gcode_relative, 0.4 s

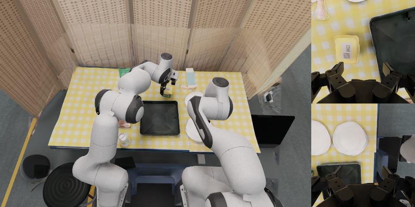R 323 -246 299, -4 1 -100, -100 -1 4, 85. L 637 -36 127, 0 -1 -100, -98 20 0, 85. Camera -158 17 1255, 51 0 -86, 4 -100 3

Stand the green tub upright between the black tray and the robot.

T2 G91 G1 X35.7 Y-31.7 Z-19.6 A0.3 B-0.2 C-0.9 S85.0
